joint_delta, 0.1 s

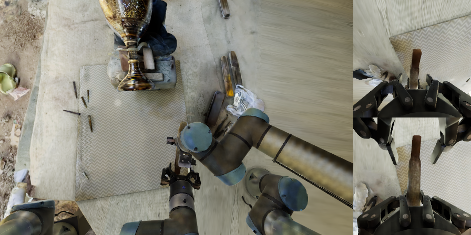R joints 125 -89 120 -122 -90 56, 282 -111 119, 0 0 -100, 34 94 0, 40. L joints -9 -81 116 -133 -57 -76, 195 -79 153, 53 -20 -83, 35 94 0, 74. Camera 267 -7 820, 18 -15 -97, -22 -97 11

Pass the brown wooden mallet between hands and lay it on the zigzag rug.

R500500500500500500460 L509516501481499504495
